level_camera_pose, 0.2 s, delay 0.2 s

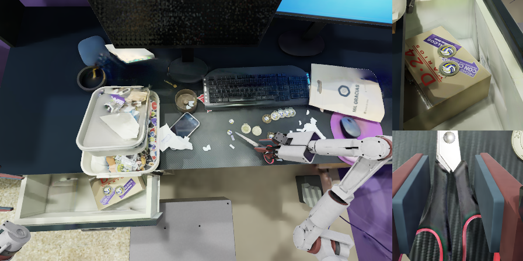R 254 652 117, -37 91 18, 57 8 82, 26. L -500 586 -40, 91 39 -12, -13 1 -99, 78. Camera 704, 3 97 25, 100 -3 0
R563663279463591518557508582026 L375646240591539488487501401078

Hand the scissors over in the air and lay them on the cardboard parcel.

R511658250451587502527513595009 L375646240591539488487500401078
